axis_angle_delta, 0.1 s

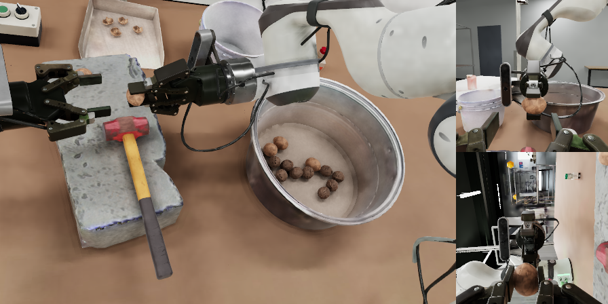R 454 -34 240, -24 97 0, 1 0 -100, 32. L 450 21 240, 24 -97 0, -97 -24 0, 66. Camera -18 11 847, 49 -28 -83, -12 -96 25

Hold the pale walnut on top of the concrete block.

right position: 0.5 2.2 0.0; rotation: -0.07 0.65 -0.75 1.1; gripper: 0.0
left position: -0.1 0.1 -0.2; rotation: 0.97 0.23 0.09 0.1; gripper: 6.6
